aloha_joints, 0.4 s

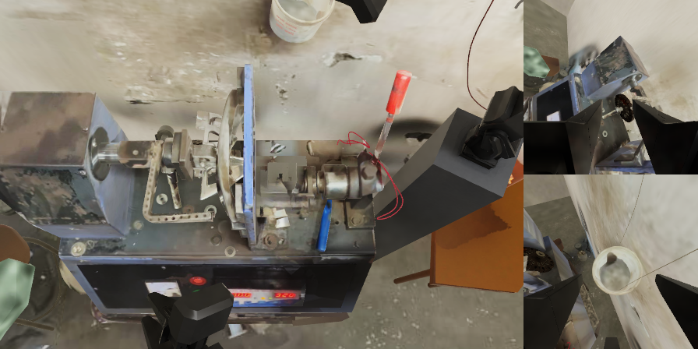R joints 0 69 73 -44 0 0, 350 -310 282, 76 0 -65, 0 -100 0, 86. L joints -11 58 42 -6 6 -45, 342 221 243, 88 -28 -37, 5 -73 68, 35. Camera 228 166 757, 15 -29 -95, -88 -48 0
[-0.193, 1.006, 0.735, -0.113, 0.106, -0.780, 0.41, -0.002, 1.211, 1.271, -0.769, -0.002, 0.002, 1.00]

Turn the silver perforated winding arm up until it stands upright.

[-0.309, 1.118, 0.481, 0.479, 0.205, -1.315, 0.42, -0.002, 1.211, 1.271, -0.769, -0.002, 0.002, 1.00]
